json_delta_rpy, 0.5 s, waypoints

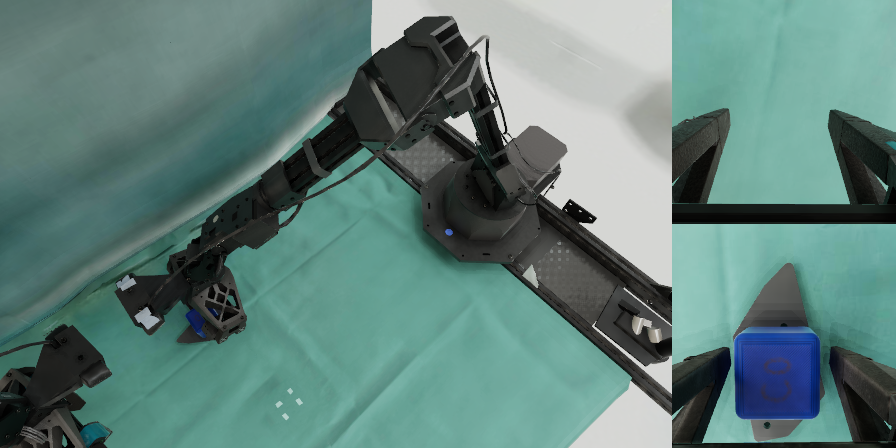R 173 18 32, 1 43 -90, 100 -4 -1, 55. L 139 203 89, 3 -18 -98, -99 -17 0, 56. Camera -112 -27 724, 34 -30 -89, -67 -74 -1

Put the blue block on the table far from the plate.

{"right": {"position": {"x": -1.4, "y": -1.0, "z": -2.1}, "rotation": {"roll": -0.4, "pitch": 0.1, "yaw": 0.1}, "grip": 0.49}, "left": {"position": {"x": -0.2, "y": 0.1, "z": 0.3}, "grip": 1.00}}
